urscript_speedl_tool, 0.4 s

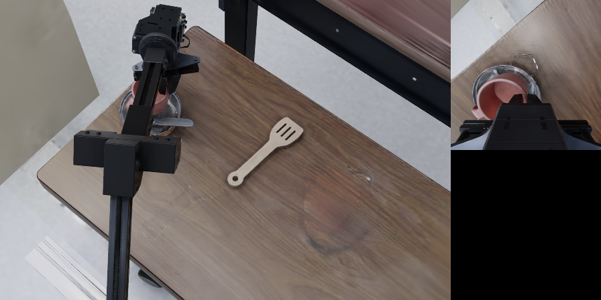R -93 851 544, -9 100 -2, 97 9 23, 7. Camera 922, 0 89 45, 100 0 0

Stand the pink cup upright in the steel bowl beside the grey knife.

speedl(in_tool([-0.003, 0.003, 0.022, 0.00, 0.01, 0.00]), a=5)
rq_move(255)
